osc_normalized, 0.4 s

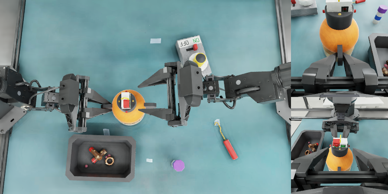R -25 26 166, -4 95 -31, 100 4 -1, 54. L -32 132 65, -2 -88 -48, -100 0 4, 10. Camera -151 35 781, 20 -2 -98, 0 -100 2

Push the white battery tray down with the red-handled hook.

[0.055, -0.209, 0.078, -0.119, -0.200, 0.060, -0.61, 0.000, 0.000, 0.000, 0.000, 0.000, 0.000, 1.00]
